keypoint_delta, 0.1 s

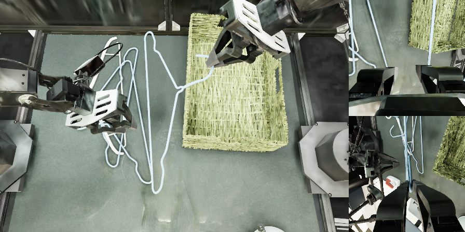R 73 391 240, -63 77 -5, 77 64 7, 2. L -103 541 161, 61 79 -1, 79 -61 4, 28. Camera 710, 1 94 33, 100 -1 0

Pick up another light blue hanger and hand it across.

R515474553536528485532517488 L532518527451540502448517498
